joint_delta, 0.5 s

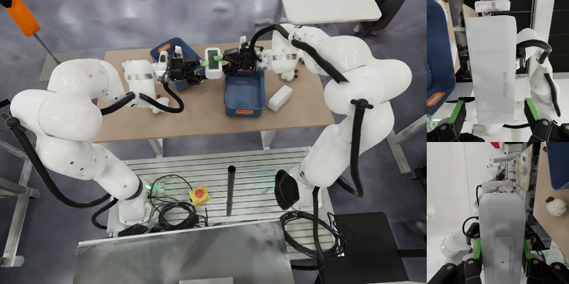R joints 54 -3 -37 -137 102 104 -45, 442 -22 250, 1 100 0, 0 0 -100, 47. L joints -43 -9 22 -143 -102 107 49, 403 10 251, -1 -100 -1, 0 -1 100, 78. Camera -317 29 1047, 43 -1 -90, -7 -100 -2

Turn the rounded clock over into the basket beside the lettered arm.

R439369542488161687732460 L591405539468746531497505
